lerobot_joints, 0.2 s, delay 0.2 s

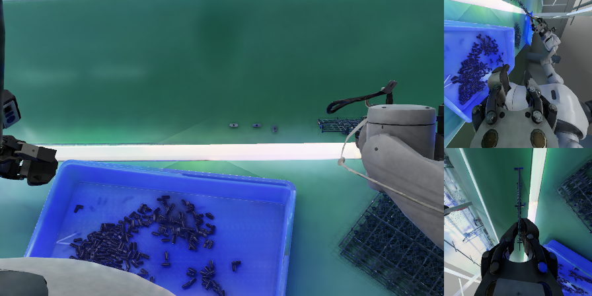R joints -51 -20 45 -115 103 34 -50, 477 -336 148, 64 -4 -77, -77 0 -64, 5. L joints 59 -31 -55 -89 -46 -5 -69, 382 184 209, 5 -95 -31, 2 -31 95, 28. Camera -3 -199 858, 53 14 -84, 7 -99 -12
{"right_j1.pos": -51.1, "right_j2.pos": -19.7, "right_j3.pos": 45.4, "right_j4.pos": -114.5, "right_j5.pos": 102.8, "right_j6.pos": 33.7, "right_j7.pos": -50.3, "right_grip.pos": 4, "left_j1.pos": 59.4, "left_j2.pos": -31.0, "left_j3.pos": -55.4, "left_j4.pos": -88.9, "left_j5.pos": -45.8, "left_j6.pos": -4.6, "left_j7.pos": -69.0, "left_grip.pos": 23}

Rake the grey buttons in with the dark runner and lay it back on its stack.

{"right_j1.pos": -66.5, "right_j2.pos": 11.4, "right_j3.pos": 38.8, "right_j4.pos": -122.5, "right_j5.pos": 89.9, "right_j6.pos": -4.1, "right_j7.pos": -16.7, "right_grip.pos": 0, "left_j1.pos": 59.4, "left_j2.pos": -31.0, "left_j3.pos": -55.4, "left_j4.pos": -88.9, "left_j5.pos": -45.8, "left_j6.pos": -4.6, "left_j7.pos": -69.0, "left_grip.pos": 23}
